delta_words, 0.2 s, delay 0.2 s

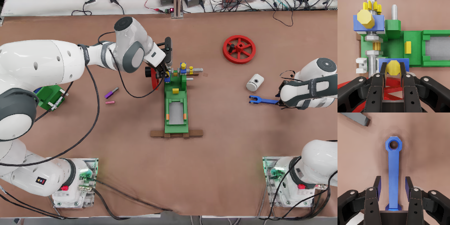R 544 997 412, -3 100 2, -14 2 -99, 41. L -37 855 496, 36 93 -1, 1 -1 -100, 22. Camera 1042, -3 94 33, 100 3 0

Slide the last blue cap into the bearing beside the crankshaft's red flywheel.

R close 1 L down 1 away 33 tipaway 1 close 22
